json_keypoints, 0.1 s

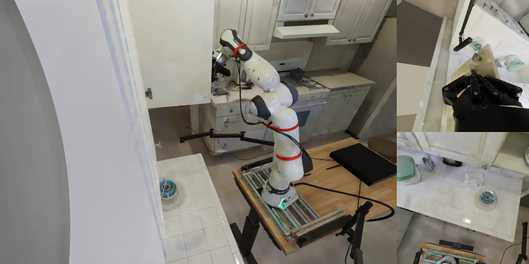R 277 -520 570, 68 21 -70, -30 95 0, 0. Camera 693 495 1043, -29 -74 -60, -93 36 0
{"arm": {"points": [194.6, -545.4, 653.3, 279.7, -529.6, 569.7, 273.8, -510.5, 569.6]}}

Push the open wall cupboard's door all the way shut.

{"arm": {"points": [198.3, -488.2, 645.3, 285.6, -468.5, 564.6, 279.0, -449.6, 564.6]}}
